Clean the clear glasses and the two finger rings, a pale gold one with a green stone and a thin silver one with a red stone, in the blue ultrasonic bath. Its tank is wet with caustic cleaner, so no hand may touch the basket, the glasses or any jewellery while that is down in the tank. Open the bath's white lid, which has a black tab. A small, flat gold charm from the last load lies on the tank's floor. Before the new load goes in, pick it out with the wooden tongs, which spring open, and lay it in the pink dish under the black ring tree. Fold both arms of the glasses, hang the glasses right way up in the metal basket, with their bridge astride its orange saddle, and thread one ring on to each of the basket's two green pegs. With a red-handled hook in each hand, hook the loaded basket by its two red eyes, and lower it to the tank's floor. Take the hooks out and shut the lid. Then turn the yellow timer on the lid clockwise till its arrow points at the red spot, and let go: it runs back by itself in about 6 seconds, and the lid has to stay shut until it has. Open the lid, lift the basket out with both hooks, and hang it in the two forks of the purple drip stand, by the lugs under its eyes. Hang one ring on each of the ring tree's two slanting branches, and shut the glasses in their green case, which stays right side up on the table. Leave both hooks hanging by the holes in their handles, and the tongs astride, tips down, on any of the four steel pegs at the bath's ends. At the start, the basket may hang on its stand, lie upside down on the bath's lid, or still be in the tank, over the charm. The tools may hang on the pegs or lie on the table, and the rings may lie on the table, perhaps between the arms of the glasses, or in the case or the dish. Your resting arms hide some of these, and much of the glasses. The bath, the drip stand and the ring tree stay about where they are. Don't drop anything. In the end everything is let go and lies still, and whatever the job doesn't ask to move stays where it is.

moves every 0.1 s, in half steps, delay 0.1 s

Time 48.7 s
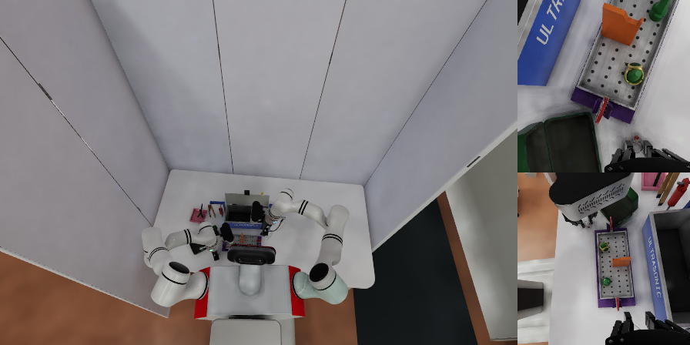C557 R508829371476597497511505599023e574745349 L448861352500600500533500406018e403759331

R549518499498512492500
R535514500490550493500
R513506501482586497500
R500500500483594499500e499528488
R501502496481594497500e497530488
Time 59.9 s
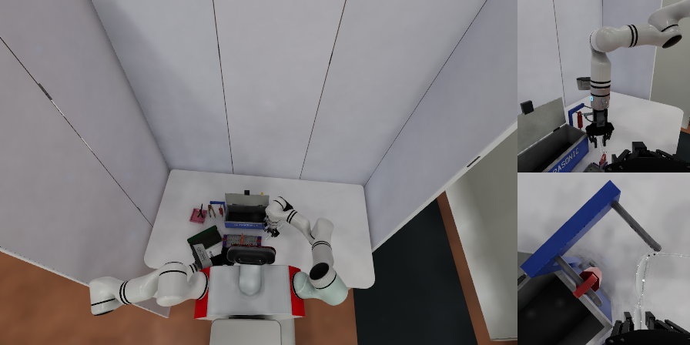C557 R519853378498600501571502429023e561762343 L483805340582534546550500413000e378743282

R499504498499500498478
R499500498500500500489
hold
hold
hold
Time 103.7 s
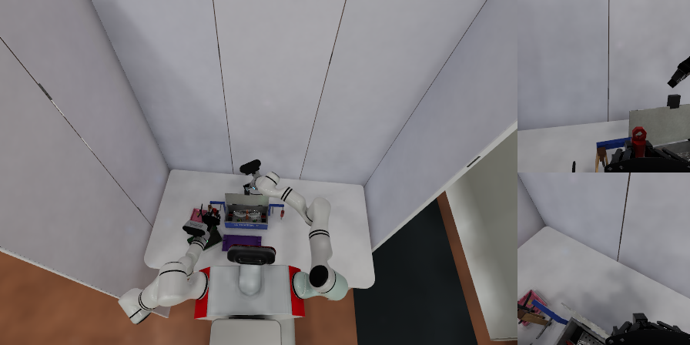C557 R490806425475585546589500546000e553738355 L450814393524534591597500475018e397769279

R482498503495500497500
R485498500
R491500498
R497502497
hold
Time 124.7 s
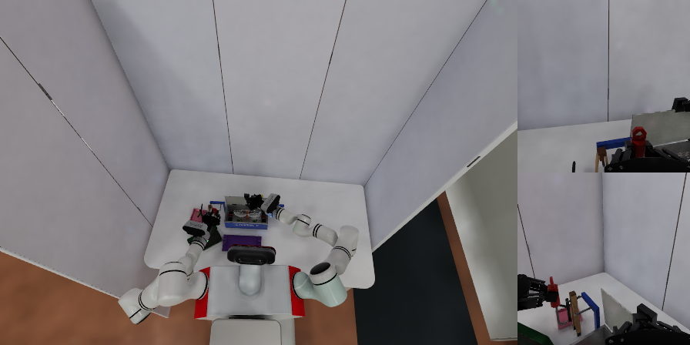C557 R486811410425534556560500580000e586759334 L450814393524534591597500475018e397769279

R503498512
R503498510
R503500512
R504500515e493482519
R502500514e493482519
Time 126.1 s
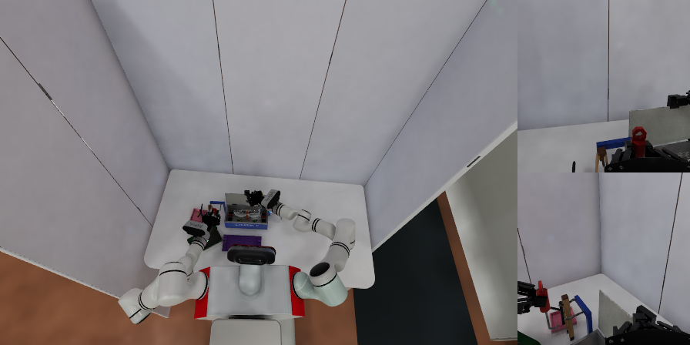C557 R486811414425534556560500580000e586754337 L450814393524534591597500475018e397769279

R518490484
R538480471
R561488473500506500500
R575500477500508500500
R570506476500508500500
R571502478499508498500
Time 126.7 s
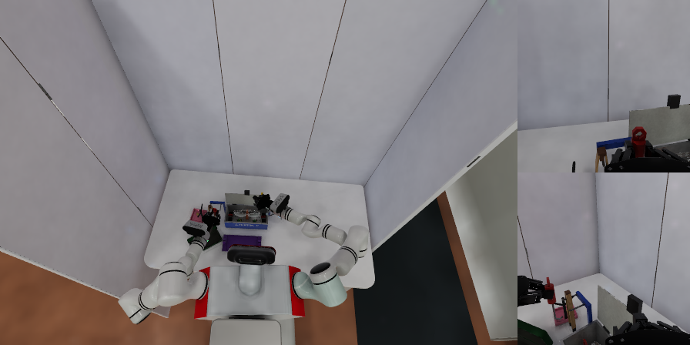C557 R499808407427534559563500578000e596753329 L450814393524534591597500475018e397769279

R570500476500508500500
R575502479501508498500
R546502485
R546502485500504500500
R556504478501504502500
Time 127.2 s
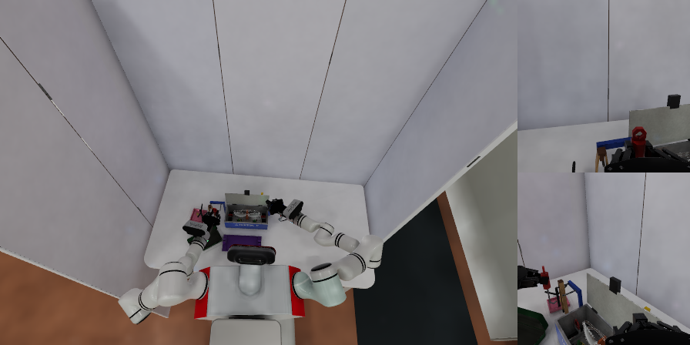C557 R513807402429533562567501575000e604750319 L450814393524534591597500475018e397769279

R572512476499506498500
R566524477501506498528
R560536477502506499528
R558546476500506500522
R531524485500504500505
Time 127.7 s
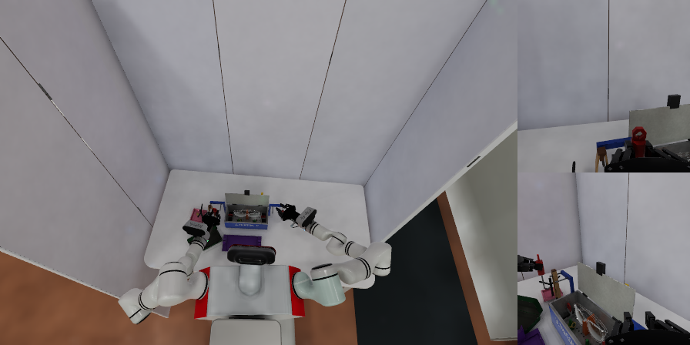C557 R528814397433534566570500571025e608748313 L450814393524534591597500475018e397769279

R520532488
R520544490501502502500e490522501
R523552487
R512534490501502502500
R505520495
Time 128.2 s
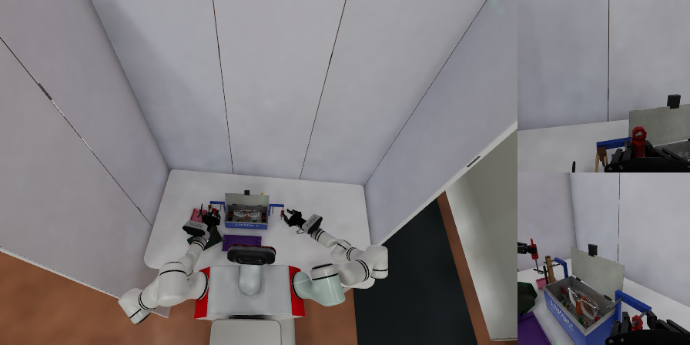C557 R536824395435534568572500569028e607752312 L450814393524534591597500475018e397769279

R502518493
R507518494500502500500
R506520492
R503516495
R503516495
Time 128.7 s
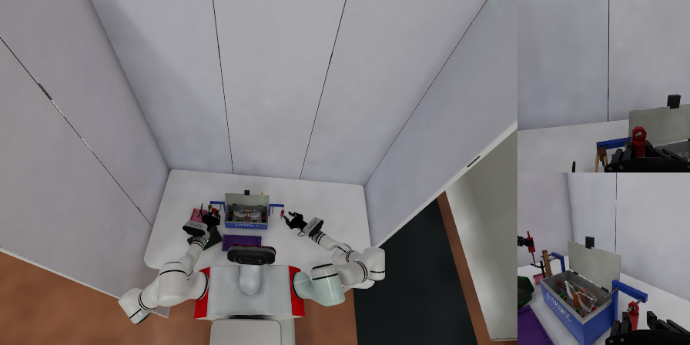C557 R538828394436534569573500568028e605755311 L450814393524534591597500475018e397769279

R500514494
R501512496
R501512496e492516488
R499508496e494516487
R498506494
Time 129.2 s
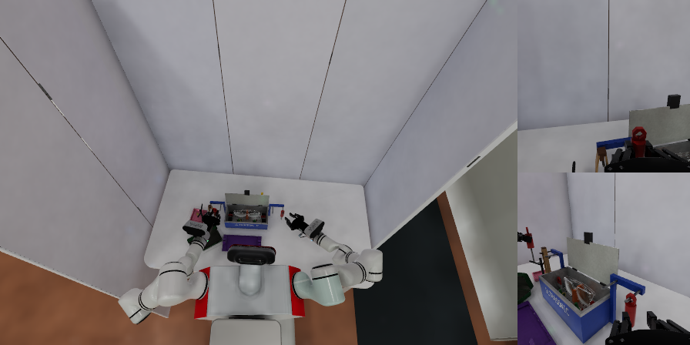C557 R539831393436534569573500568028e604758310 L450814393524534591597500475018e397769279

R498504499
R498500501
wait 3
R487508512501502502500
R477514521
R478510519
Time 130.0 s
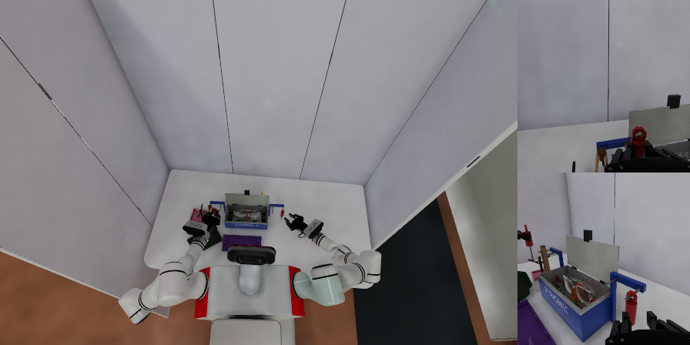C557 R537834395436534569574500568028e602760310 L450814393524534591597500475018e397769279

R482506517
R486508518
R486506516
R491504511
R492504508
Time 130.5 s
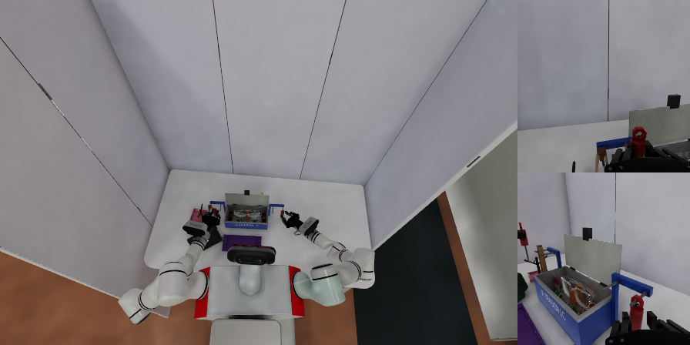C557 R534835398436534569574500568028e599763313 L450814393524534591597500475018e397769279

R491504511
R491504511
R491504511
R494504508
R497502503501502502473
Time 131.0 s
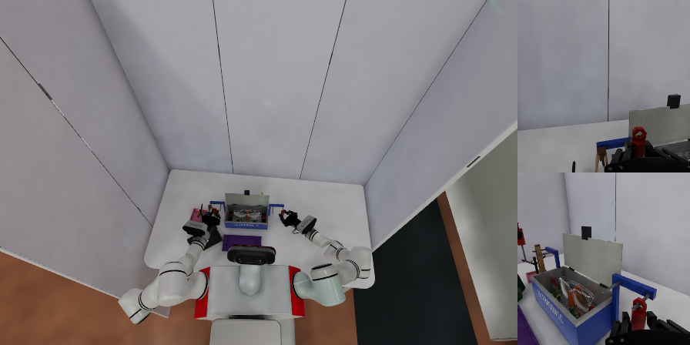C557 R532836401436534569574500568028e597764315 L450814393524534591597500475018e397769279

R501500502501502502472
R502500499500500500484
R502500501500500500484
R502500501500500500484
hold
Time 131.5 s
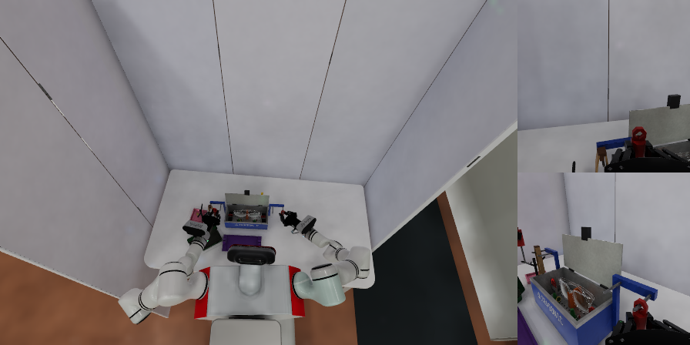C557 R532836401436533570574501567018e596765315 L450814393524534591597500475018e397769279

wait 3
R499496490 L523500508
R498492478 L546500514
R500490465 L565508517
R503492460 L566516521501500498490
R504494470 L552514515
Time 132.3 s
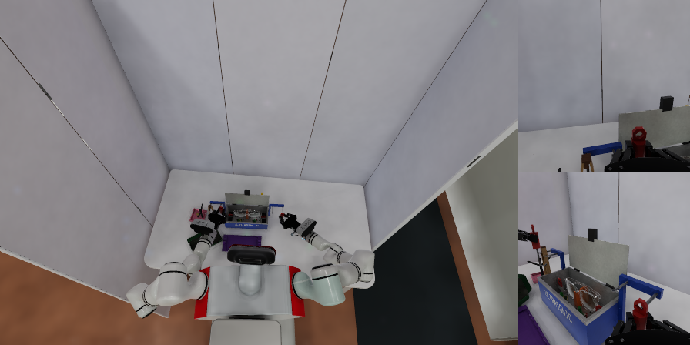C557 R531835395436533569574501568018e599764311 L459815396523534591597500475018e401773284

R497494459 L524526506
R486488444501500496490 L504546501
R487492447 L500542500
R489490453498502494490 L502534499
R477484446500502492490 L501534502
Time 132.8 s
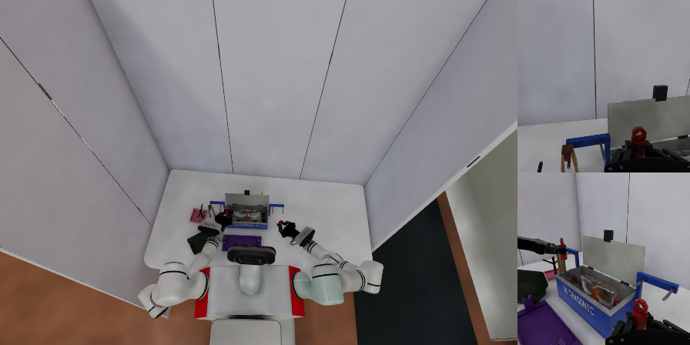C557 R528832383437535569574498568018e602763298 L464824397524533591597499475018e409778284

R468480438498502492490 L498540501
R487494460496502495490 L500524500
R470484483498502494490 L500508500
R451470495499500490490
R434458494498500492490
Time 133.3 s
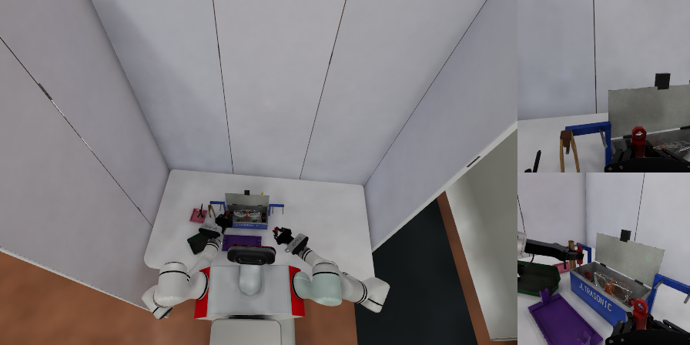C557 R520827375440539569574493567018e601765286 L464829397524534591597500475018e412779284

R449472517497502490490
R456474542500502492490 Le489496513
R457472554500500492490 Le487496514
R470478533
R476482540501500498490e466526528
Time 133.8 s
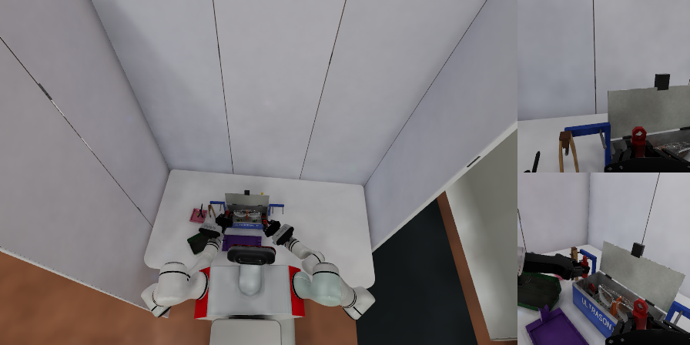C557 R509820381443545569573489567018e589775283 L464829397524534591597500475018e411779285

R481488557500500494490e463528546
R473478566
R480486539
R488512522501500498490 Le489496513
R492530517 Le487496514
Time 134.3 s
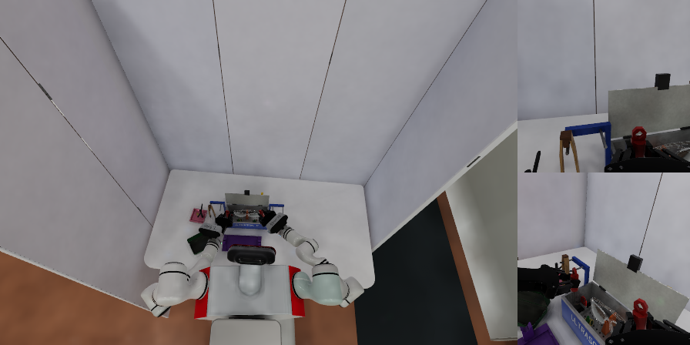C557 R505818393445547569573486567018e582780293 L464829397524534591597500475018e410779285

R494528514
R494520508
R495518504
R496514501
R496510501
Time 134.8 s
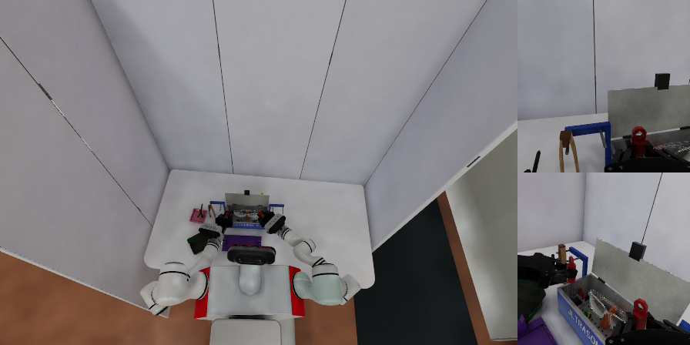C557 R504826395446548569573486567018e581781295 L464829397524534591597500475018e409779287

R498510501
R498510501
R499508502
R499510502 Le491496511
R498504501 Le491496511
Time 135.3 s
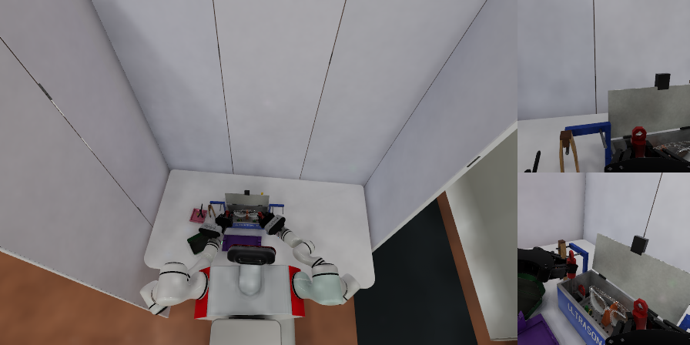C557 R504829395445547569573486567018e581781295 L464829397524534591597500475018e409779287

hold
R498496501
R498496501
R498496501
hold
hold
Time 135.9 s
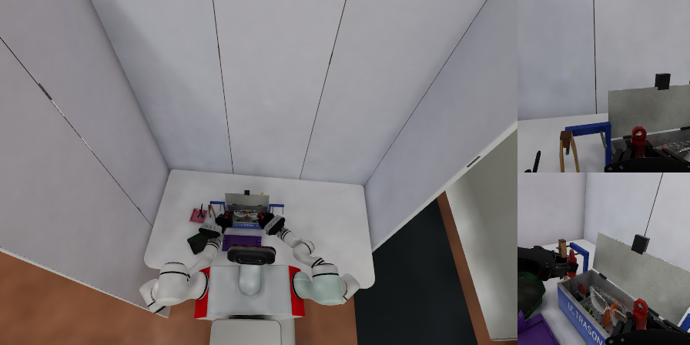C557 R504830395445547569573486567018e581781296 L464829397524534591597500475018e408778289

hold
R501500510 L503502510
R503500518 L505502517498500499490
R502494522 L506496521
R502490522 L508490521
R502490514 L506486513
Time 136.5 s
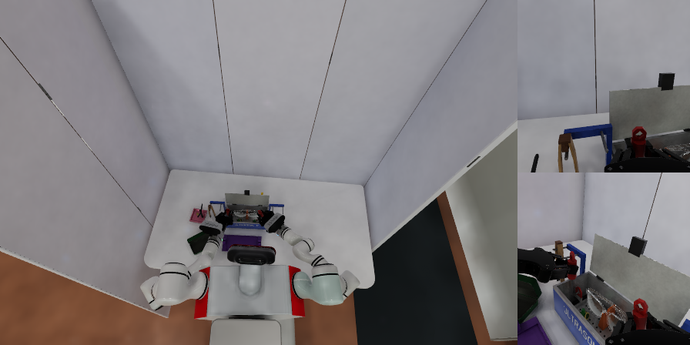C557 R503828398445547569573486567018e581781298 L464829400524535591597500475018e408778291

R502492506 L504484507
R501484502 L501478504
R501474502 L499472502
R500462500 L500462500
R500456500 L502454499
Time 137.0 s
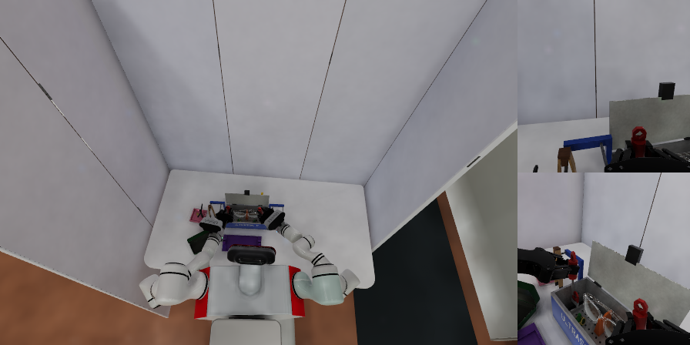C557 R503823399445547569572486567018e581780299 L464823401524535591597500475018e406777293

R502450501 L502446501
R502448501 L502442501
R502444501 L502440499
R500444500 L502442499
R500452485 L500450484500504500490
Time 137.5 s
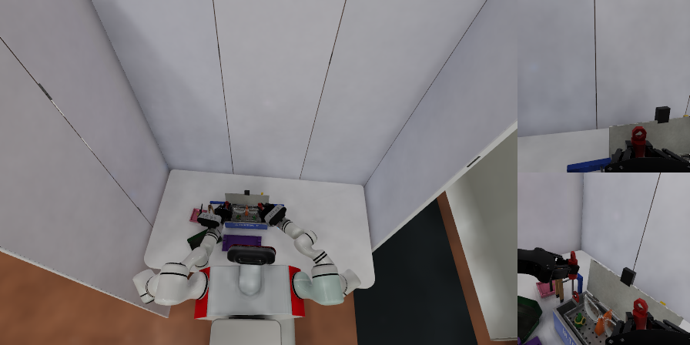C557 R503811399445547569573486567018e581780299 L464811401524535591597499475018e400774295

R500462471501500504490 L498458469500506500490
R500482454500500508490 L493480454500508500490
R499498446498500509490 L491494446500510500490
R499502444499500511490 L490500443500512500490
R501498446501500510490e498496426 L493496444502512499490e484474428
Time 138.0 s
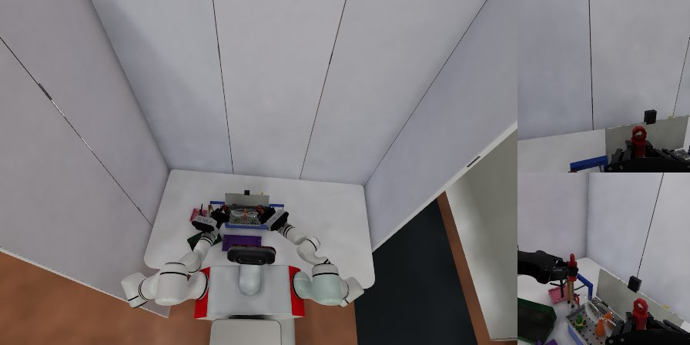C557 R502804389442544569573489568018e582780291 L462805392529535589595499469018e393768289

R501500444501500510490e495492424 L492498442500510500490e489474424
R499498444499502513490 L489498445500508500490
R499498444499502511490 L489496445502510499490
R499500444499502511490 L491496444502512499490
R499504444499502511490 L489502445501510502490
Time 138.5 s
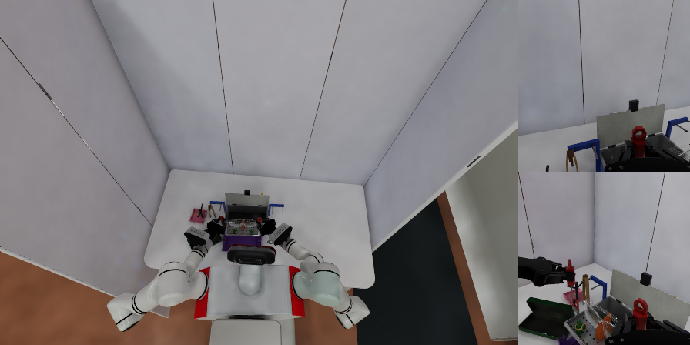C557 R502804375439538570574495567018e583777274 L460804377538534586592498460018e393761270

R501508446499500511490 L491506444501510502490
R502522462500500506490 L494522462500508500490
R502538477 L495544474
R504540491 L496536493498496494490
R501534498 L498530501
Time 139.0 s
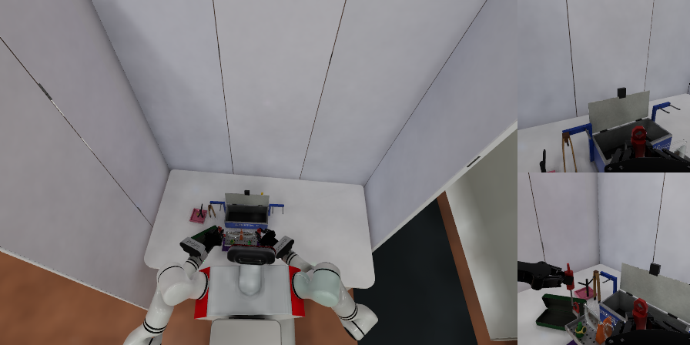C557 R502809365437535570574500567018e587771267 L459810367543535583589500454018e413762249

R500526500 L499524502
R500512500 L499512502
R501510502 L499510502
R501514502 L499512502
R500516500 L499512502
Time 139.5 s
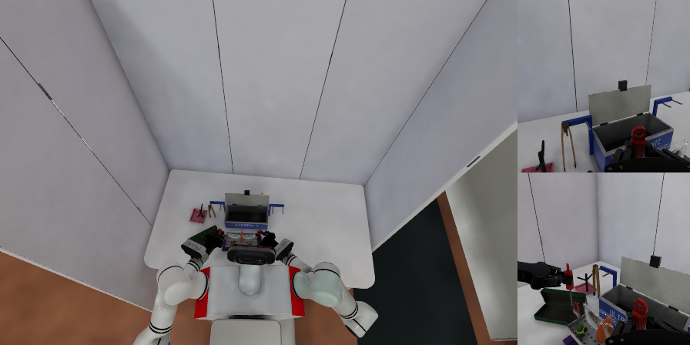C557 R502816365437535570574499567018e588771269 L459816367543535583589499455018e419765249

R500510500 L499510502
R500512500 L499510502
R500512500 L501510502
R500510500 L501508502
R500504500
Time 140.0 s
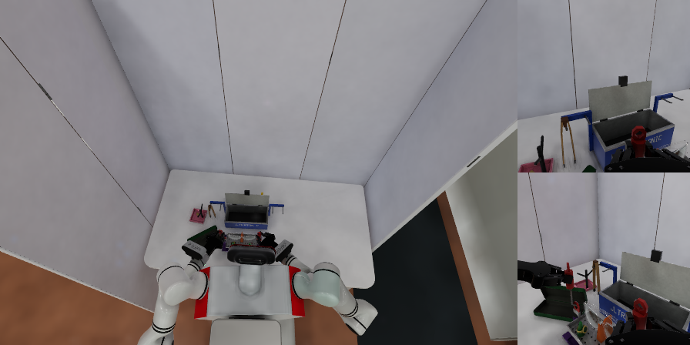C557 R502819365437535570574499567018e589772270 L459819367543535583589499455018e422766250

hold
hold
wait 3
R499510502 L498510501
R497520503 L499520502502502499490
R499522502 L499524502
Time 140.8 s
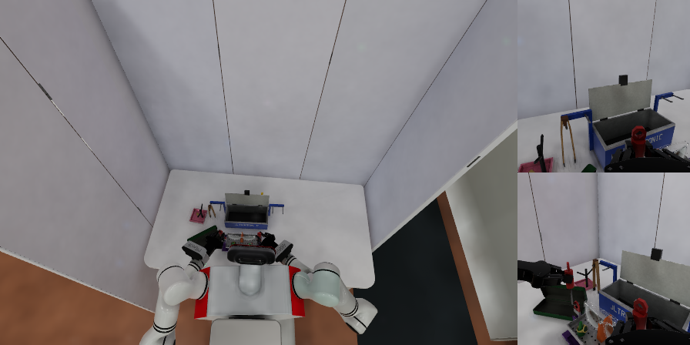C557 R502820365437535570574499567018e589772271 L458821367543535583589499454018e423767250

R499518502 L501522502
R498516501 L502518499
R498514499 L502516499e495504505
R499508496 L499512496e490498501
R500506492 L497510490
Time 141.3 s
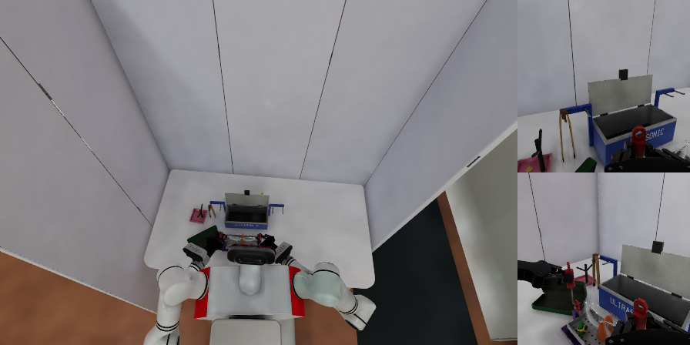C557 R502825365437534570574499567018e589773274 L458825367543534584589499454018e425770252

R499506490 L495508489
R500508485 L492506488
R501506489 L493504491
R501504489 L495504489
R501502487 L492504488e488490493
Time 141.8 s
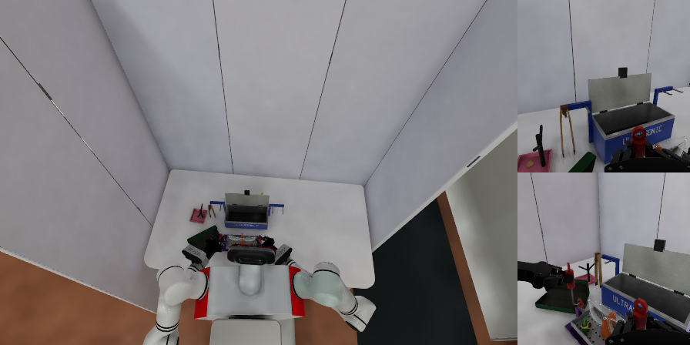C557 R501826363437534570574500567018e589772273 L458826365544533584589499454018e425769251

R500502485 L490504486e485488492
R502500491 L495504491
R501502496 L501504496
L501502498
L501502498
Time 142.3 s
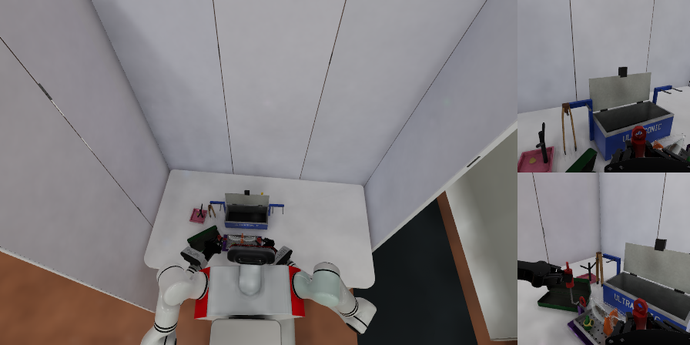C557 R501826361437534570574500567018e589771271 L456826364543534584589499454018e423767250

L499502498
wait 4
R511472495 L491476496
R520446490501500502490 L479452493
R548474499 L480442502499492502490
R565522503 L486442510495486504490
R558528507 L495452512496488501490
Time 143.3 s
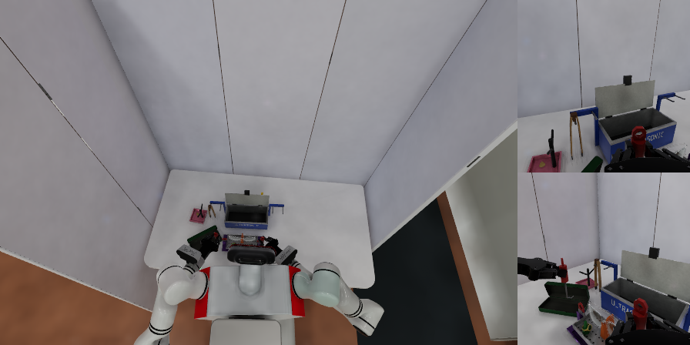C557 R507821360437533570574501567018e594767271 L453817364540535585591498458018e417763249

R545518527 L495476533495486504490
R543520544 L499490556493484504490
R548522553 L502484568495484505490
R540520555 L500494568495484505490
R538518560 L503500570495484504490
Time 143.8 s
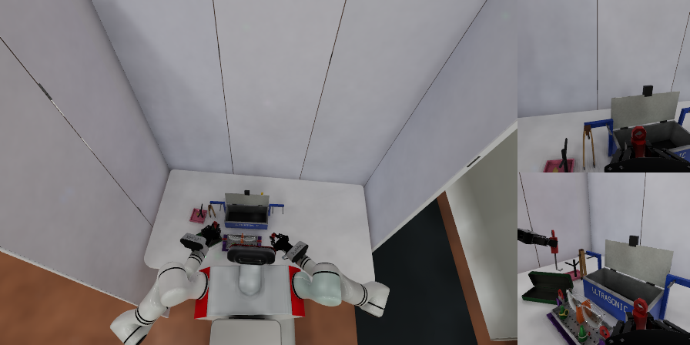C557 R521829369437534570574500567018e602763286 L452811377525541588596499473018e399764264

R536514561 L505502571496484499490
R533512566 L508516564496484499490
R527512567 L504536557496484501490
R523508566 L504542551496484501490
R516504556e491496558 L503550534496488501490
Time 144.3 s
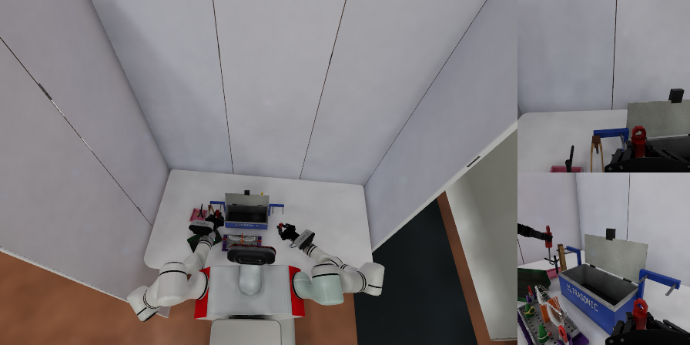C557 R529833383437535570574500567018e603762300 L453816391513545589599499486018e402774281

R509500545 L503552518498492501490
R506500536 L500550508498494501490
R506500527 L500540506500494500490
R500500516 L501524504
R498496509 L501520502e505504509
